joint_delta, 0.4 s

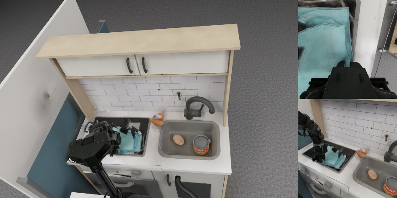R joints 22 8 35 4 49 106, 241 100 29, -4 -1 -100, -100 -5 4, 9. Camera -210 -242 855, 64 21 -74, 11 -98 -18

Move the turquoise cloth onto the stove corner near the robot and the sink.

R475472532499471517491
